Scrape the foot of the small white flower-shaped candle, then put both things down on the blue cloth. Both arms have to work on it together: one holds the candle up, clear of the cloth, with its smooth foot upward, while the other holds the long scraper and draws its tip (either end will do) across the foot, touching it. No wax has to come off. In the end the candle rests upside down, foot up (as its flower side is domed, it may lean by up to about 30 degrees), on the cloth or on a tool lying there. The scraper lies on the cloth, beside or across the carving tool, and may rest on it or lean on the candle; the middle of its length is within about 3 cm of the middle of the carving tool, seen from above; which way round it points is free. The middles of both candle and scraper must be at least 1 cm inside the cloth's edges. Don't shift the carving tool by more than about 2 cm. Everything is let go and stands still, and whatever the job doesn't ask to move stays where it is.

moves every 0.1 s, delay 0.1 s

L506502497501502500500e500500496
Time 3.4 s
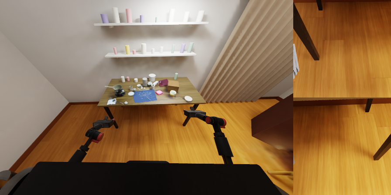C544 R601670379503565576600499497070e601635252 L402686366503566575600498498070e394638239 E500543

L522504492503507501500e500500488
L542509480504514503500e500500477
L562511466506519503500e501499466
L578510453508523501500e501496457
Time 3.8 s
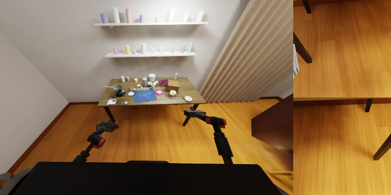C544 R601670379503565576600499497070e601635252 L415690359512564576599501483070e394638231 E500543

L588506439509525498500e502493453
L592496429510524495500e502489451
L591487423510523493500e502486452
L582479424510520491500e502484457
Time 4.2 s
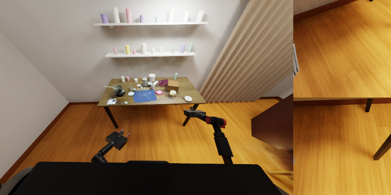C544 R601670379503565576600499497070e601635252 L453691331543551574586502449070e394634212 E500543

L566474434509515490500e501485464
L549474449507511492500e501487473
L528483470504506495500e500492485
L510493489501502498500e500497495
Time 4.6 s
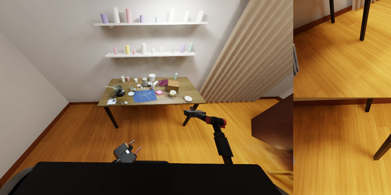C544 R601670379503565576600499497070e601635252 L478681304563537568573500432070e395628197 E500543

L501498500
L500498502
L501498502
L501499502
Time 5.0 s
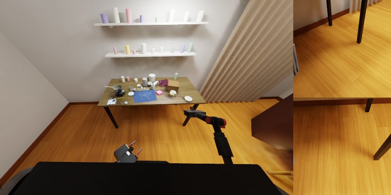C544 R601670379503565576600499497070e601635252 L479679303564535568573499432070e395627196 E500543

L500499502
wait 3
Re500500500
R499501499499501502500e499500500
R497502498499503504500e497500501
R496503497498505505500e495500501
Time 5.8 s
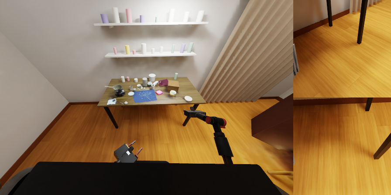C544 R601670379503565576600501496070e601635252 L479679303564535568573499432070e395628196 E500543

R495504497497506506500e494500502
R494505496497507507500e493500502
R493505495497508509500e492500502
R492506494496510510500e490500502
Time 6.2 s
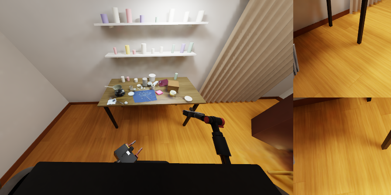C544 R599672377503569572598512485070e598635253 L479679303564535568573499432070e395628196 E500543

R491507493495511511500e489500503
R489507491495512512500e489500503
R489507490494514512500e488500503
R489507490494515512500e486499504
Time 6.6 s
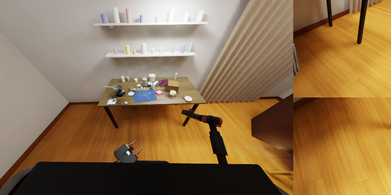C544 R594675373503575566590527466070e593635254 L479679303564535568573499432070e395628196 E500543

R489507489494516513500e486499503
R488507488493517514500e486499503
R487507487493518514500e485498504
R487506486493519513500e484498502
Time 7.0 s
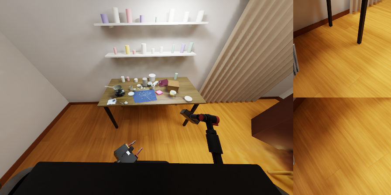C544 R589679368503581558571539441070e587635256 L479679303564535568573500432070e395628196 E500543

R487506484493520512500e484498503
R486506484493521512500e484498502
R486505483492522512500e484497503
R486504482492522512500e484497503
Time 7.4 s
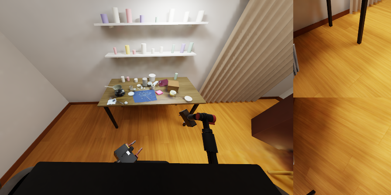C544 R584681361504588547539542418070e580634257 L479679303564535568573500432070e395628196 E500543

R486503481493523511500e484497502
R486503480492523510500e484496502
R486502480492522509500e484495503
R487501480492523509500e484495502
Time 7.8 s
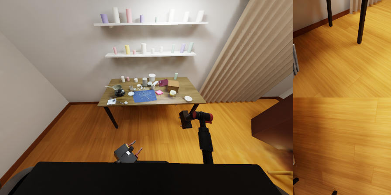C544 R578683353503593535500535406070e574632259 L479679303564535568573500432070e395628196 E500543

R486501480492523508500e485495502
R486500480493523507500e485495502
R487499480493522506500e486495501
R488498481492521505500e487495502
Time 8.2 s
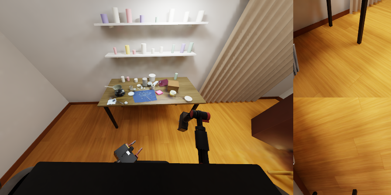C544 R572683344503597523463523410070e567630259 L479679303564535568573500432070e395628196 E500543

R488497481493520505500e487495502
R488497482494519504500e488495500
R489498483493518503500e489495501
R490497484494516502500e490495501
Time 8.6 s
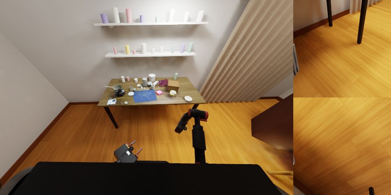C544 R567682336502599512435510424070e562628260 L479679303564535568573500432070e395628196 E500543

R491496485495515502500e491496500
R492497486495514502500e492496500
R493498488495511501500e493496500
R494498491496509501500e494497500
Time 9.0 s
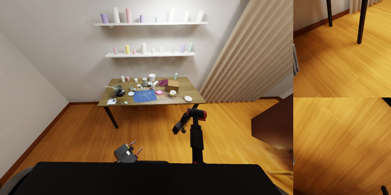C544 R563680330500600504420503440070e558626260 L479679303564535568573500432070e395628196 E500543

R495498493498508500500e495498499
R497498495498506500500e497499499
R498499497e499499500
Re499500499
